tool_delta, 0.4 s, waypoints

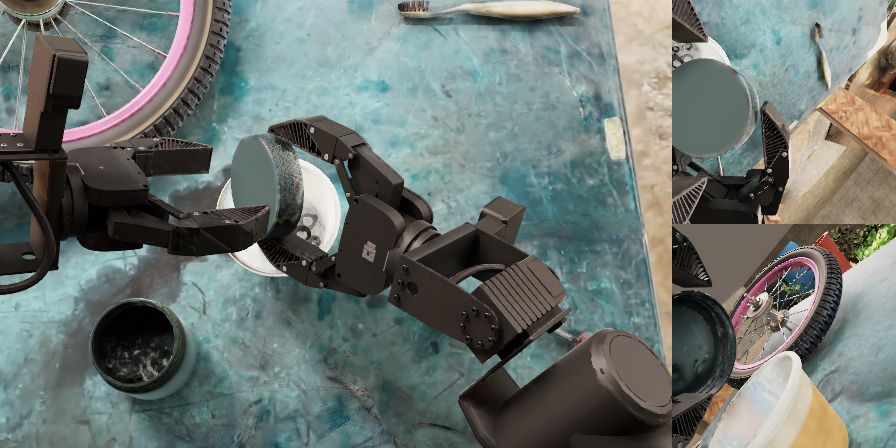R -92 721 255, -78 31 54, -22 67 -71, 91. L -96 708 246, 82 53 24, 53 -52 -67, 108. Camera 871, -4 96 29, 100 4 0

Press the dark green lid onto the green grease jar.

R498500500500500500493 L499498516501500500500
